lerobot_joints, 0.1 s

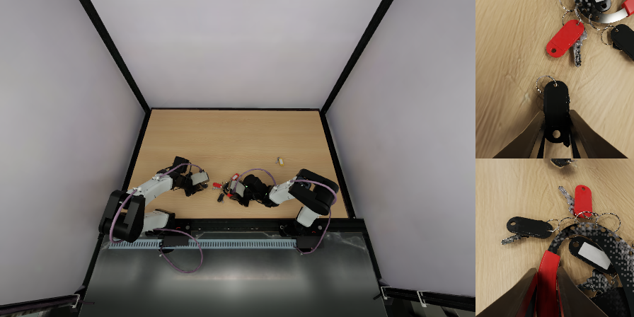R joints 57 96 23 30 -16 -12, 153 13 15, 16 75 -64, 97 -23 -2, 18. L joints -15 72 27 -28 25 47, 193 176 31, 15 -47 -87, -92 -39 5, 21. Camera -169 -7 950, 50 0 -87, 0 -100 0
{"right_j1.pos": 56.6, "right_j2.pos": 95.5, "right_j3.pos": 23.2, "right_j4.pos": 29.7, "right_j5.pos": -16.3, "right_j6.pos": -12.2, "right_grip.pos": 20, "left_j1.pos": -15.4, "left_j2.pos": 71.7, "left_j3.pos": 26.8, "left_j4.pos": -27.8, "left_j5.pos": 25.4, "left_j6.pos": 46.6, "left_grip.pos": 23}

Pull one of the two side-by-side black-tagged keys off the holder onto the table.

{"right_j1.pos": 56.7, "right_j2.pos": 95.6, "right_j3.pos": 23.1, "right_j4.pos": 30.2, "right_j5.pos": -14.0, "right_j6.pos": -11.5, "right_grip.pos": 0, "left_j1.pos": -12.6, "left_j2.pos": 70.7, "left_j3.pos": 29.2, "left_j4.pos": -34.0, "left_j5.pos": 26.8, "left_j6.pos": 51.8, "left_grip.pos": 0}
